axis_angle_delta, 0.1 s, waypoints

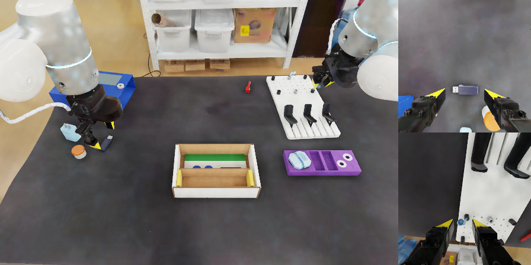R 869 -373 57, 33 7 -94, -18 98 1, 35. L 665 317 37, 0 0 -100, -96 27 0, 73. Camera 173 35 595, 67 0 -75, -1 -100 -1

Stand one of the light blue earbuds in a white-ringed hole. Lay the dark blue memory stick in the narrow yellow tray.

right position: 0.3 0.0 -0.1; rotation: 0.04 -0.94 -0.35 0.2; gripper: 3.1
left position: -0.2 -0.1 -0.5; rotation: -0.57 0.32 0.75 1.0; gripper: 6.8
